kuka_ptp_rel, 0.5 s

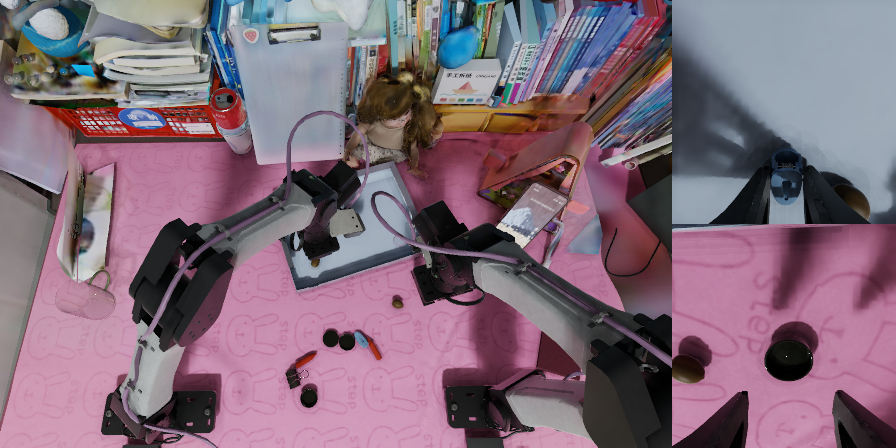R joints 26 88 49 -51 0 10, 215 -206 54, 0 0 -100, 27 -96 0, 44. L joints -41 130 98 -58 0 28, 320 27 20, 0 0 -100, -94 -35 0, 16. Camera 48 -6 822, 37 -1 -93, -2 -100 0

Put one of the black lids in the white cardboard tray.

R: PTP_REL {A1 0.12, A2 3.93, A3 -4.45, A4 8.34, A5 0.00, A6 0.11}
R: GRIP(44.5)
L: PTP_REL {A1 -0.68, A2 -4.35, A3 3.94, A4 -8.43, A5 -0.05, A6 -0.58}
L: GRIP(24.6)
